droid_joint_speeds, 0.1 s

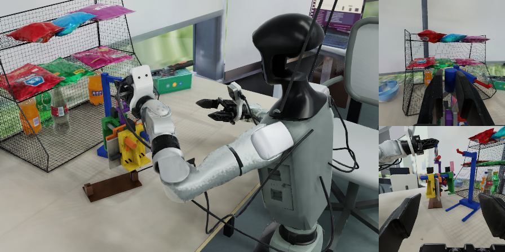R joints -12 -26 -10 1 39 -2 63, 298 -124 152, 55 80 24, 83 -56 -1, 81. L joints -58 63 -36 -13 -72 2 27, 411 106 301, 93 -29 21, -30 -95 2, 13. Camera -261 819 710, 48 -73 -49, -84 -55 0

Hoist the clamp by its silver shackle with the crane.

[0.00, 0.00, 0.00, 0.00, 0.00, 0.00, 0.00, 0.00, -0.50, -0.80, -0.39, -0.04, 0.33, 0.43, 1.21, 1.00]
